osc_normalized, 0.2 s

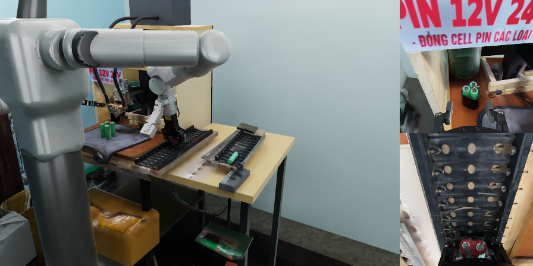R 382 -140 38, 24 5 -97, -20 98 1, 38. L 364 324 107, 94 7 -34, 7 -100 0, 56. Camera -418 -939 515, 71 60 -36, 65 -76 0

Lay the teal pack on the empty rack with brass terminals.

[0.004, 0.000, 0.007, -0.003, -0.005, 0.004, -0.44, 0.000, 0.000, 0.000, 0.000, 0.000, 0.000, -0.60]
